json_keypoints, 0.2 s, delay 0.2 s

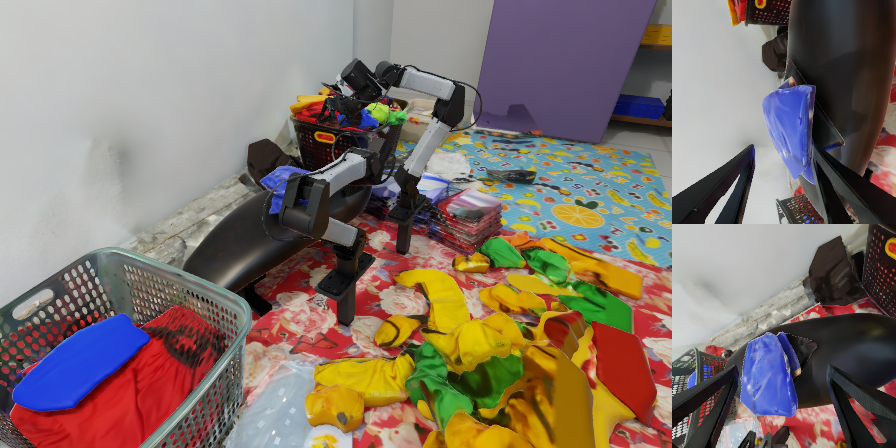R 244 -77 525, 76 12 -64, -20 -89 -42, 95. L 145 57 404, 86 -29 -42, -42 6 -91, 60. Camera -442 953 957, 45 -70 -56, -84 -54 0
{"right": {"points": [152.6, -91.6, 601.3, 255.4, -25.8, 548.4, 232.0, -127.3, 500.8]}, "left": {"points": [41.7, 92.2, 454.4, 128.0, 59.4, 367.9, 161.7, 54.6, 440.5]}}

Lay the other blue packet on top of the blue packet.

{"right": {"points": [152.6, -91.5, 601.5, 255.4, -25.4, 548.7, 231.9, -127.6, 500.9]}, "left": {"points": [40.8, 96.4, 458.2, 126.4, 66.0, 369.9, 161.1, 59.8, 442.9]}}
